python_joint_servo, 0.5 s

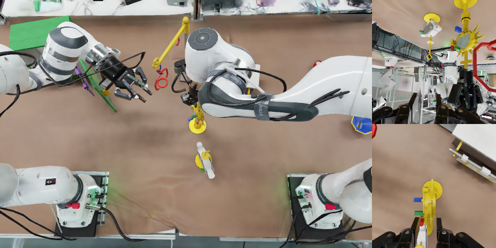R joints 40 10 20 -105 -5 114 42, 306 -7 278, -1 0 -100, 36 -93 0, 26. L joints 7 -2 -21 -132 -64 85 -47, 309 184 341, -56 -76 -31, 81 -58 -5, 28. Camera -38 26 1051, 32 2 -95, 0 -100 -2
right.servo_j([0.706, 0.179, 0.353, -1.828, -0.089, 1.994, 0.734])
right.gripper.move(0.026)
left.servo_j([0.120, -0.038, -0.361, -2.312, -1.120, 1.485, -0.826])
left.gripper.move(0.028)

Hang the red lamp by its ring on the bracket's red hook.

left.servo_j([0.450, 0.070, -0.600, -2.112, -1.058, 1.517, -0.883])
